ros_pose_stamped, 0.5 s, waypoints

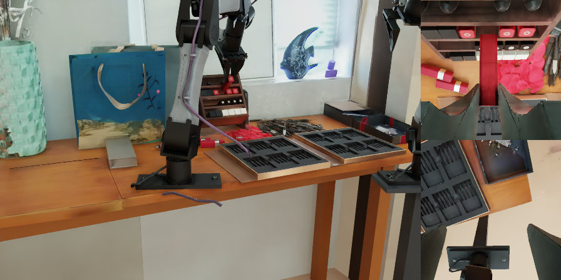R 273 -354 304, 48 0 -87, -2 -100 -1, 87. L 388 157 197, 44 15 -89, 32 -95 0, 18. Camera -1015 268 444, 95 -3 -31, -4 -100 0
right_pose: {position: {x: 0.2731, y: -0.3545, z: 0.3044}, orientation: {x: -0.968, y: 0.009, z: -0.250, w: 0.002}}
right_gripper: {position: 0.0870}
left_pose: {position: {x: 0.3879, y: 0.1575, z: 0.1969}, orientation: {x: -0.958, y: -0.158, z: -0.235, w: 0.040}}
left_gripper: {position: 0.0183}

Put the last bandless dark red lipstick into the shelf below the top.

right_pose: {position: {x: 0.2733, y: -0.3544, z: 0.3046}, orientation: {x: -0.968, y: 0.008, z: -0.251, w: 0.002}}
left_pose: {position: {x: 0.3975, y: 0.1629, z: 0.1846}, orientation: {x: -0.960, y: -0.153, z: -0.232, w: 0.043}}
left_gripper: {position: 0.0149}
